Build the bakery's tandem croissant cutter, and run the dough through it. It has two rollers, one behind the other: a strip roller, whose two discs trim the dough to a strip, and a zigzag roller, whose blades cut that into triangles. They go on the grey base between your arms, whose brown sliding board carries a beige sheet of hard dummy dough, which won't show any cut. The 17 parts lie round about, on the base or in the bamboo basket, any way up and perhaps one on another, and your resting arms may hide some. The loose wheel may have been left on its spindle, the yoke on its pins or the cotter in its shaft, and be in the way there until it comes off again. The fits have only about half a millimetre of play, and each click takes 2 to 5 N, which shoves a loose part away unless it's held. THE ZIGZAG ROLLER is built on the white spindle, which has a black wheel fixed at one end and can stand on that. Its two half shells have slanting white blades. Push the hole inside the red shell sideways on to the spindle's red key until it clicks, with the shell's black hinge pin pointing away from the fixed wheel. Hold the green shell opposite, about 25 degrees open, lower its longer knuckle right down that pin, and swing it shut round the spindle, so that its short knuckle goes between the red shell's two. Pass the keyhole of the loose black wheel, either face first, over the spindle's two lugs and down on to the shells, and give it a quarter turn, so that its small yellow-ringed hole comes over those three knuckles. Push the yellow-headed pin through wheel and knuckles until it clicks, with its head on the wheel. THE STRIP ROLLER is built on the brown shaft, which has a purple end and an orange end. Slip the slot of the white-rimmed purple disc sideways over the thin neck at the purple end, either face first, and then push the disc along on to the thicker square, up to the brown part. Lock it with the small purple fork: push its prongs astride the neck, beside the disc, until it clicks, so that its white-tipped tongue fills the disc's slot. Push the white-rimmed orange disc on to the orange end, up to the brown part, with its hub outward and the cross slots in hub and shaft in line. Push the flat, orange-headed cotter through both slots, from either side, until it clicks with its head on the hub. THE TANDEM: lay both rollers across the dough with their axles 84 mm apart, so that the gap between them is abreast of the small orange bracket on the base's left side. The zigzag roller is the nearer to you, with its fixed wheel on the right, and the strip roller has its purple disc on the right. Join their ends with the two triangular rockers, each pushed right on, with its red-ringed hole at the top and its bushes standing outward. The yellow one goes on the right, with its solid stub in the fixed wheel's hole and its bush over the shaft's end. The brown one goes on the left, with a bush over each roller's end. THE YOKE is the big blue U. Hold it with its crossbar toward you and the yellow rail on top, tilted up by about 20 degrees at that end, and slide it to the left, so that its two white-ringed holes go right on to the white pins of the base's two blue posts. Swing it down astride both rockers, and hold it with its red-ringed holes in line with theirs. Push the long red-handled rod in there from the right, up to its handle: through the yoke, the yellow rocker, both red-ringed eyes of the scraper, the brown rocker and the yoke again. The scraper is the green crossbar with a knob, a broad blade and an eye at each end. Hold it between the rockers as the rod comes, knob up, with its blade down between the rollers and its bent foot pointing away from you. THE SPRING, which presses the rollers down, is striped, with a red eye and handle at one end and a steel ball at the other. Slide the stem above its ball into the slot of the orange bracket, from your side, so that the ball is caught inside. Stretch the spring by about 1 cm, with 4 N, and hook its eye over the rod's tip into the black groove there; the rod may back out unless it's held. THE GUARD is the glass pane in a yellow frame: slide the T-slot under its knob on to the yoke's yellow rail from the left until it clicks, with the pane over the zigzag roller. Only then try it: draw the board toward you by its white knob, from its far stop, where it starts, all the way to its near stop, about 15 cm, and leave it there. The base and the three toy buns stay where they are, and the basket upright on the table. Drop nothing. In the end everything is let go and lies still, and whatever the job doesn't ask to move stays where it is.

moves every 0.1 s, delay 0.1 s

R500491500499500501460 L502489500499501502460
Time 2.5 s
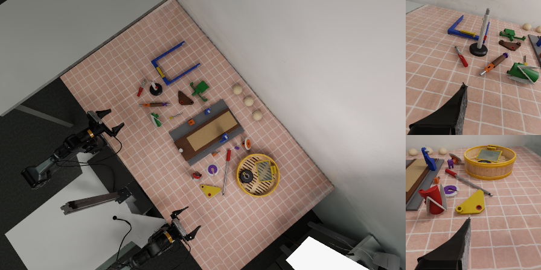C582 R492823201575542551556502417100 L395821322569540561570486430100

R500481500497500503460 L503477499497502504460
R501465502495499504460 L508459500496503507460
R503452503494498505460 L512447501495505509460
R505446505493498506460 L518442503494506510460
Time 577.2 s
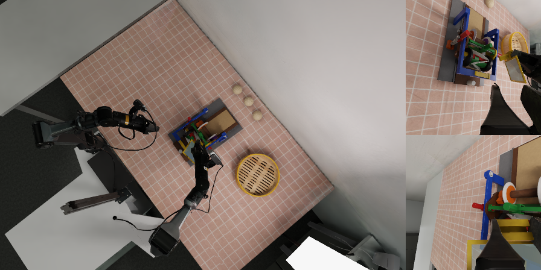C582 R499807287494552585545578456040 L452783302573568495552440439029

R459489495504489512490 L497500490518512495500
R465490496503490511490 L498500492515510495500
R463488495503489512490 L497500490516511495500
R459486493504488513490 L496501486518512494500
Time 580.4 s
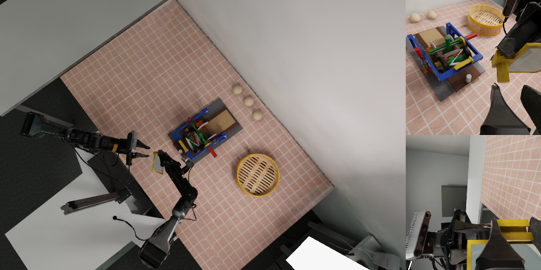C582 R458791275444528578523596483040 L443789276581557485492486401029

hold
L507504499
L513507498499500499500
L514508498
L514511498
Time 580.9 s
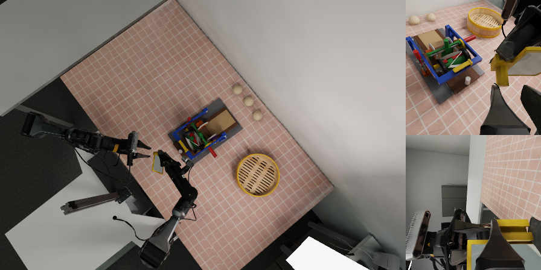C582 R458791275444527578523596483040 L445789275582555485491486401029

L512511499
L511511499
L510510500
L508509500
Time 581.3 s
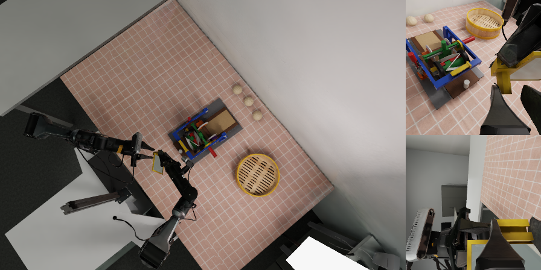C582 R458791275444527578523596483040 L448791274582555484491486401029

L508509501
L509509501
L508508501
L505507501
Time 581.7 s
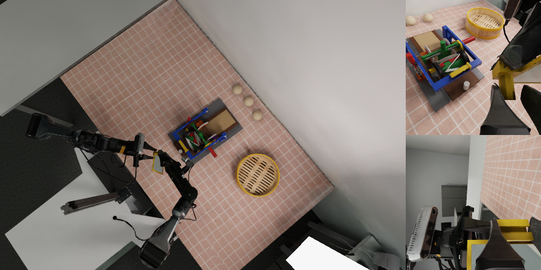C582 R458791275444527578523596483040 L450792274582555484491486401029

L503505501
L503504501
L503505501
L503505502
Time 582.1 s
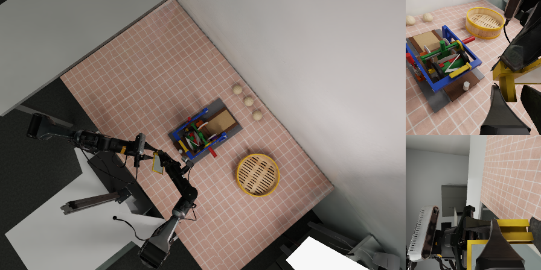C582 R458791275444527578523596483040 L451793273582555484491486401029

L502503501
hold
hold
hold
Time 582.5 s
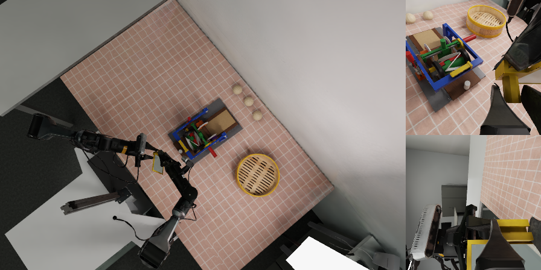C582 R458791275444527578523596483040 L451794274581556485491486401029

L500499500500500500471
L500499500500500500471
L500499499500500500485
L500499500499500500486
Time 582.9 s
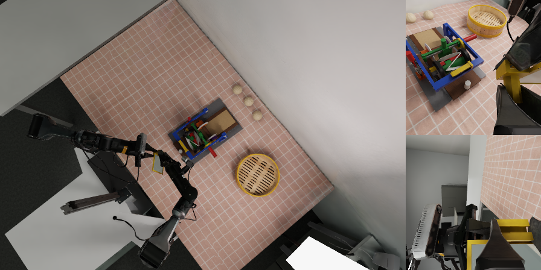C582 R458791275444527578523596483040 L451794274581556485492486401015

L500499501500500500486
hold
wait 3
R500500500500500500517
R500500501500500500517
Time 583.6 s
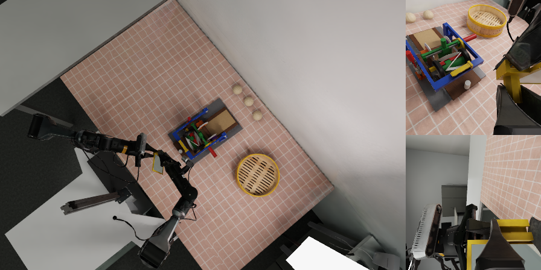C582 R458791275444527578523596483040 L451794274581556485492486401015

R502499498500500500515
R504498496
R507496490
R509495486
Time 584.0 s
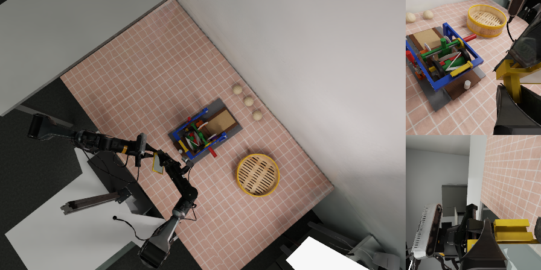C582 R458790275444527578523596483056 L451794274581556485492486401015

R508496487
R506497488
R505498488
R505498488
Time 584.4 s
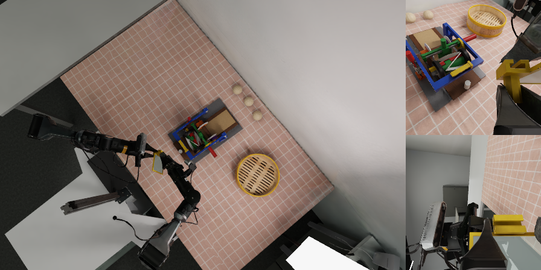C582 R461789272444526579522596484056 L451794274581557485492486401015

R504498489
R504499489
R504499489
R503499491
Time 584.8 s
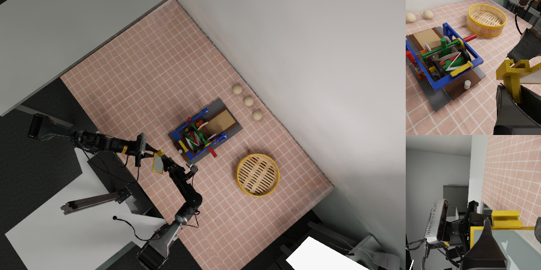C582 R463788270444526579522596484056 L451794274581557485492486401015

R502500493
R500500495
R500500496
R500501496
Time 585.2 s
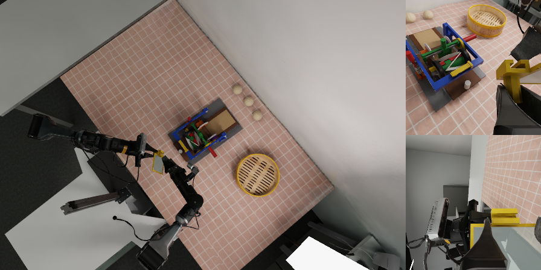C582 R463787268444526579522596484056 L451794274581557485492486401015

R500501496
R500501497
hold
hold
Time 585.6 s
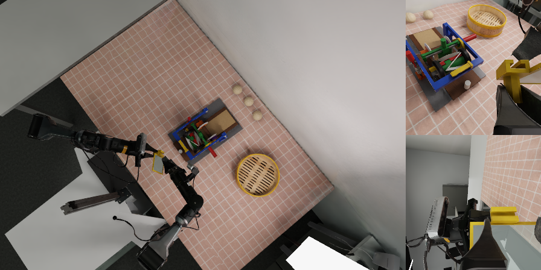C582 R463787268444527578523596483056 L451794274581557485492486401016

hold
hold
R503502499499500498500 L499505505496496503490
R505504498498501497500 L497509511492492507490
R508506497496502494500 L495514516488489510490
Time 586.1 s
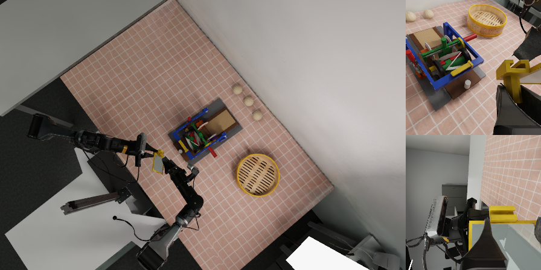C582 R464788267444528578523596482056 L451795275581557485493484401016

R511506497495503492500 L493517517485487512490
R514508497495504490500 L494517514483486512490
R516508498495505489500 L494518512483487512490
R516508499495505488479 L495517510482487512490
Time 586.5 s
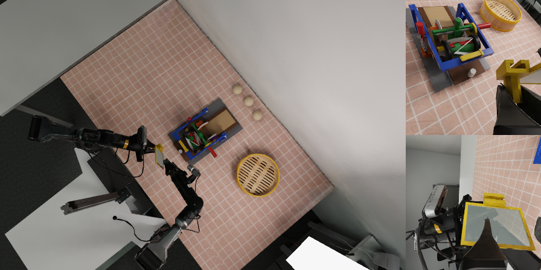C582 R465791265447536576530593477056 L449799280575564487510469405016

R515507499495505487479 L495515509481486512490
R514506500495505487489 L497513507481486511490
R513506500495505487500 L498512506481486510490
R512506501495505487500 L500511505480486509490
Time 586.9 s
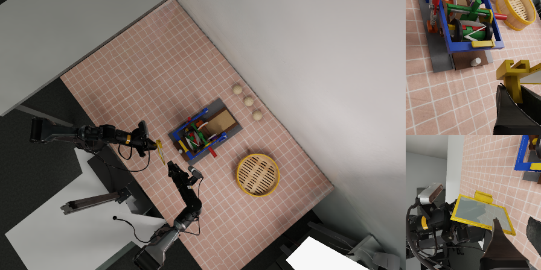C582 R469794263455547575540587469035 L448803283570570485529453416016

R511505502496504487500 L500509505480486509490
R510504503496504487500 L502508504480486509490
R509504503496504486500 L503507504480486508490
R508504504496504486500 L504507504480485508490
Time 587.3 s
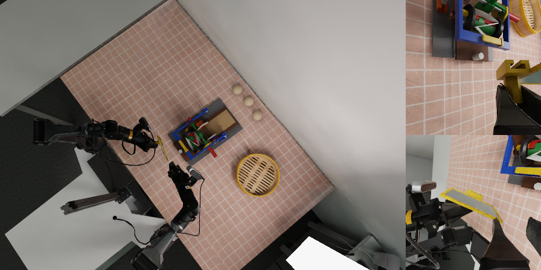C582 R470796262462557573549579463035 L448805285566573481546441434016

R508503505496504486500 L505506503480485508490
R508503505496504486500 L507506503480485508490
R508503506497504487500 L508505504480485508490
R507504506497504487500 L508505504480485507490
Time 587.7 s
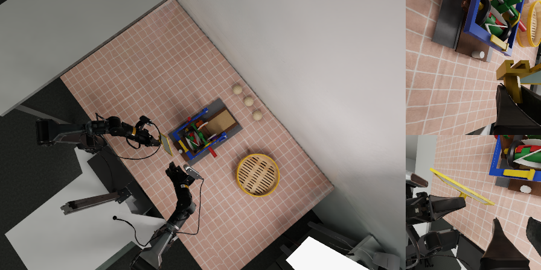C582 R471799262472567569558569457035 L450806287564573477561433457016

R507504507497504486500 L509505504480485507490
R506504508497504486500 L510506505480485508490
R506504509497505486500 L511506505479485508490
R506506510498505487500 L511506505479486508490
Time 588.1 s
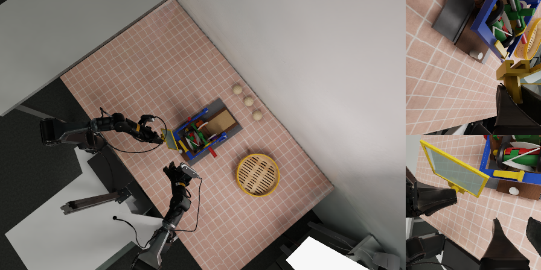C582 R471803262482575564565558451035 L454807289564572473571431483016

R506507511498504487500 L511506505480486509490
R506509511498504487500 L512506505480486509490
R505512511497504487500 L512507505480486510490
R505515512497504487500 L513507505479487510490
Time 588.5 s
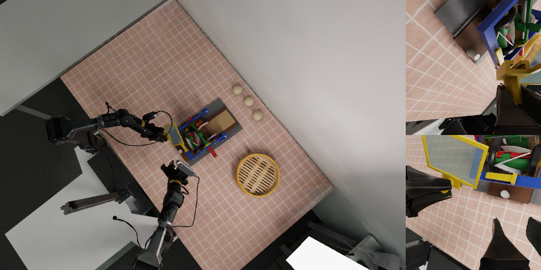C582 R471806263494580560571546446035 L458808292563571468577437510016

R505517512497504488500 L513507504479487510490
R504519512497503489500 L513508503479488511490
R503520512497503489500 L512508503479489512490
R503520512497502489500 L512509503478490513490
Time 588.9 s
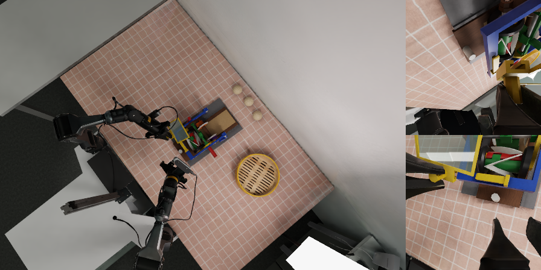C582 R472812265507584555574533441035 L464810295561570463579449534016

R503520512498502489500 L511509502478491513490
R502520512499501490500 L510509501478493514490
R501519511499500490500 L508508500479495514490
R500513510500499493500 L504505498484497511490
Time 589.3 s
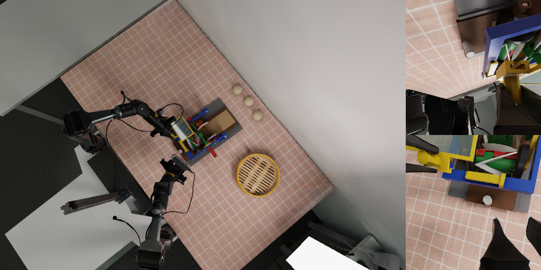C582 R473819266518585549575520437035 L468813297556569454580470552016

R499511510501499494500 L501504497486499510490
R498510510501499495500 L500503497486500509490
R498511510501499496500 L500503497486500509490
R497508509501499497500 L499503497489500507490
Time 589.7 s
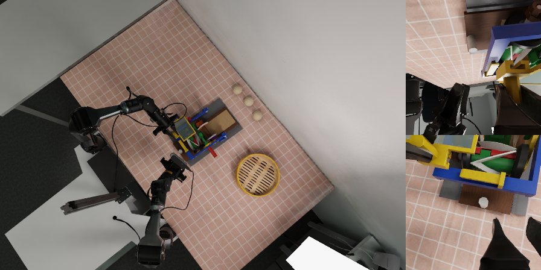C582 R474823267525585547576513436035 L470814298551567445581486557016

R497507509501498497500 L498505496492501506490
R497506508501498498500 L498507495494501504490
R497507508501498498500 L498508494494501504490
R496507508501498498500 L499509495495501503490
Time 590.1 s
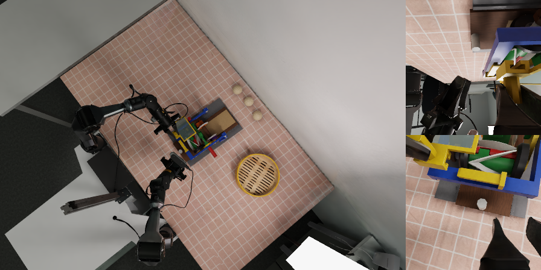C582 R475826268528584546576510435035 L471815298548565441581493558016

R495505507502497499500 L498506495496501503490
R495503507502497499500 L497504496497501502490
R495502507502497500500 L497501496497501502490
R495501507 L497501496497501501490
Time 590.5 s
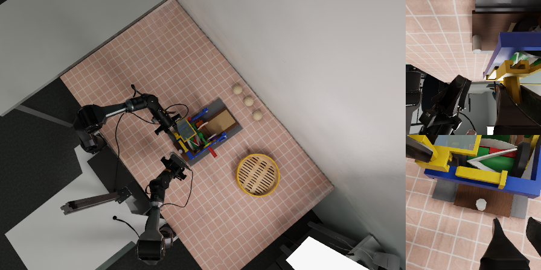C582 R475827268530584545576508435035 L471817297547565440581496558016

R495501507 L497501496497501501490
R495501507 L497501496498501501490
R496501505 L497502496
R497500504 L497502497
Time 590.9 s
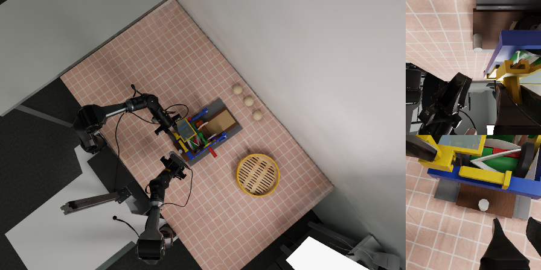C582 R474827269529584546577509436035 L471817297547564439581496558016

R499500502 L498502498
L498502499
L499502499
L499502499
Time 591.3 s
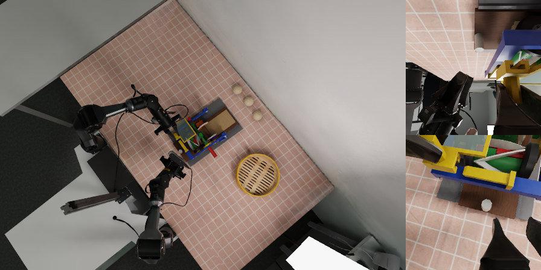C582 R474827269528583547577509437035 L471817297546564438581497558016

hold
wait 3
L501503501
L501506501
L500508501
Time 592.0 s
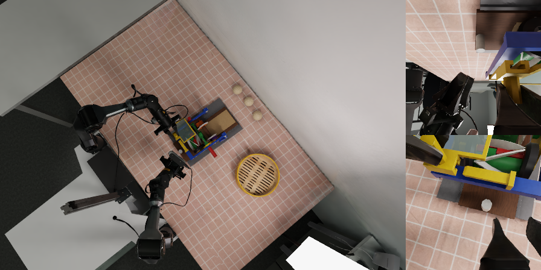C582 R474827269528583547577509437035 L470817296546564438581498558016

L501509501500500501490
L502507502
L502504502
L502501503
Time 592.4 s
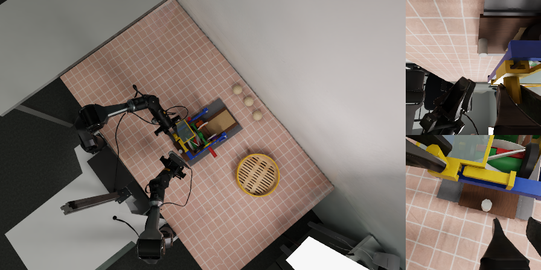C582 R474827269528583547577509437035 L470820296544564437582500557016

L502500502
L502500502
L502500502
L502500503
L502500502
L502500502
L502500502
L501500502
hold
L501500500
L502500500501500499490
L502499499
L503499500
L503499499
L503499497
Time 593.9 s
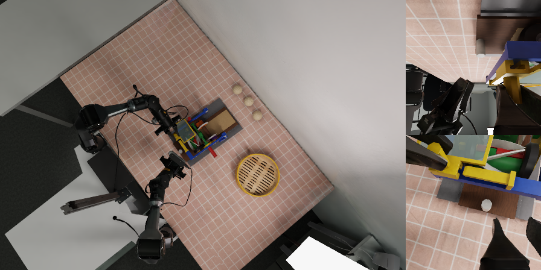C582 R474827269528583547577509437035 L471820297546564438581498558016

L503499495
L503499493
L504499491
L505499490
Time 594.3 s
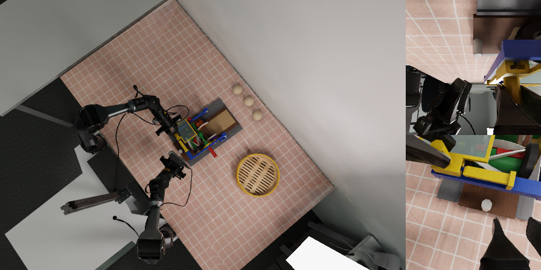C582 R474827269528583547577509437035 L472820296546564439581497558016

L504499490
L502499493
L502500493
L502499493
